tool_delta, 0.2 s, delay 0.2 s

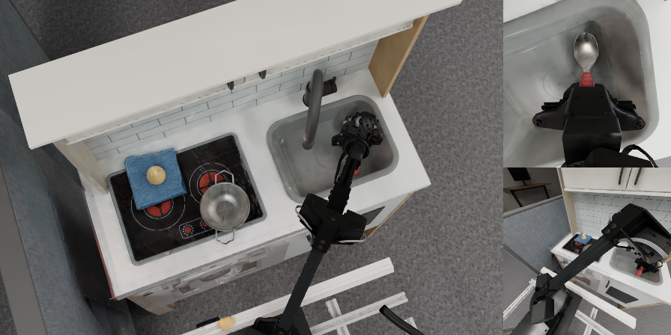R 212 1287 414, 3 100 0, 100 -3 1, 20. Camera 1325, 0 96 28, 100 0 0

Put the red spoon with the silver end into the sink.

R501501517502500500480
